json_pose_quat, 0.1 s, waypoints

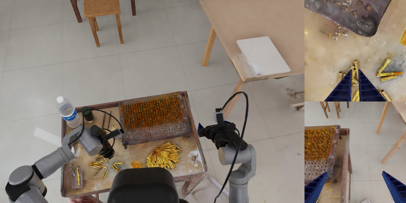R 455 -339 195, 79 11 -60, 13 -99 -1, 103. L 398 158 47, 15 -22 -96, -84 -54 -1, 14. Camera 6 -50 1248, 48 -2 -88, -6 -100 -2
{"right": {"position": [0.455, -0.339, 0.195], "rotation": [0.031, -0.893, -0.056, -0.446], "gripper": 0.103}, "left": {"position": [0.398, 0.158, 0.047], "rotation": [0.059, 0.870, -0.475, 0.120], "gripper": 0.014}}

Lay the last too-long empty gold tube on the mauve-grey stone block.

{"left": {"position": [0.398, 0.157, 0.028], "rotation": [0.061, 0.870, -0.476, 0.115], "gripper": 0.013}}
